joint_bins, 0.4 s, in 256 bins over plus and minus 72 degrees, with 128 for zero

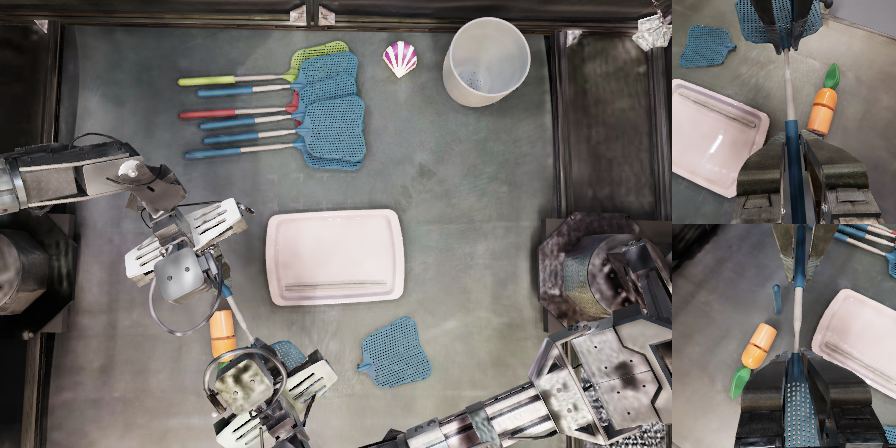R joints 26 33 -22 -43 75 92, -100 70 158, 54 38 -75, 57 -82 0, 8. L joints 22 -4 33 -48 64 106, -15 118 148, -61 -32 -72, -47 88 0, 11. Camera 0 -9 854, 10 -4 -99, 1 -100 4

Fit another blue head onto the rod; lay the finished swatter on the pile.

122 128 122 144 129 117 0 128 128 128 128 128 128 0
